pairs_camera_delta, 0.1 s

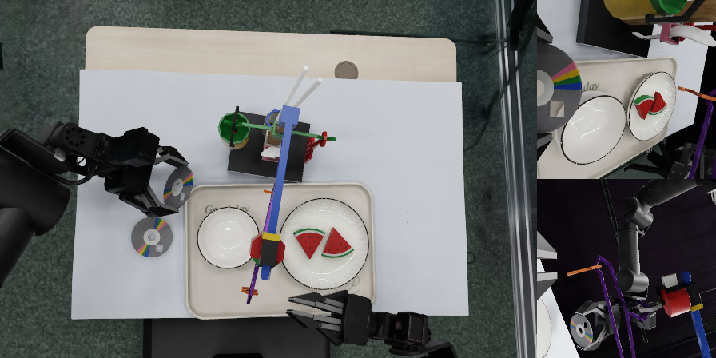R 50 214 709, -93 -29 -24, 20 -92 35, 13. L -160 15 752, 65 31 69, -12 94 -31, 80. Camera 867, 8 -6 -100

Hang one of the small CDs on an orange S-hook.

R: position x=+0 y=+0 z=+0 grip=+1 | L: position x=+40 y=-1 z=-10 rotation rx=-7.2 ry=+6.4 rz=-11.0 grip=-17
